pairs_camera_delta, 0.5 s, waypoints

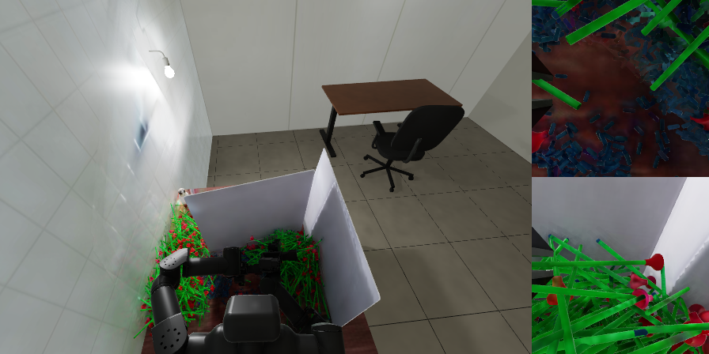R 70 366 1230, 25 -20 95, 19 97 16, 13. L -130 586 1225, 7 71 70, 5 70 -71, 17. Camera 1338, -2 -69 -73

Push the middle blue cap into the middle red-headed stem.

R: position x=-3 y=-4 z=-13 rotation rx=+0.2 ry=+0.2 rz=-0.6 grip=-2 | L: position x=+7 y=-6 z=+15 rotation rx=+2.2 ry=+1.8 rz=+5.8
